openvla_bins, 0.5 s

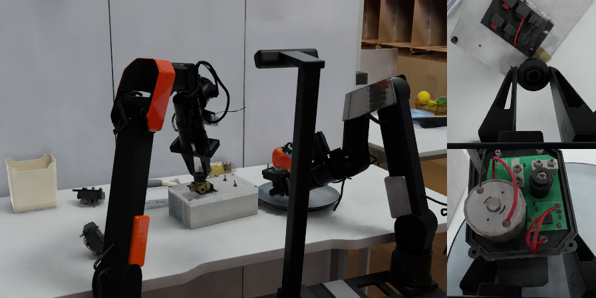R 146 110 1480, -62 32 72, 72 -14 68, 47. L -56 55 1302, 13 82 55, 91 12 -40, 30. Camera 528, 0 -96 -26

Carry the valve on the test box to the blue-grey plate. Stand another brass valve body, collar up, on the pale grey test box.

128 130 129 128 128 128 118 127 137 131 125 125 125 44
